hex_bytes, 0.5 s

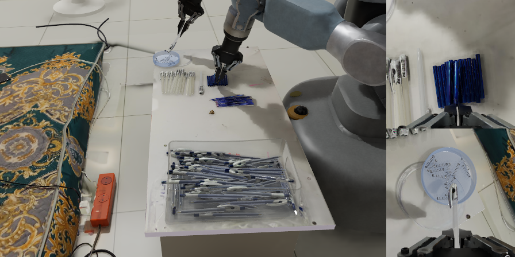R -50 541 1193, -39 92 0, -85 -36 38, 8. L 71 589 960, -23 96 18, 96 26 -14, 4. Camera 609, 0 63 78, 100 1 0

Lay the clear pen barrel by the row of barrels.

8007FC7FF7FD7FA7FDFAA8047FE80680A7FD807D0D
